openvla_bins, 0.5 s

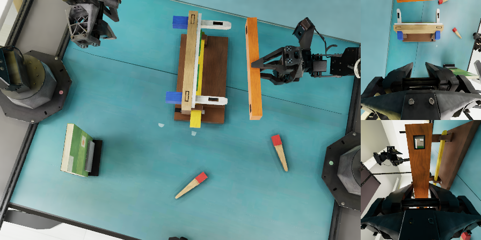R 186 -130 884, -100 2 6, 6 22 97, 44. L -142 -202 765, 45 25 86, -9 97 -23, 38. Camera 979, 0 -23 -97

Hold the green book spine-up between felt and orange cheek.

115 123 142 126 127 139 0 128 128 128 128 128 128 150
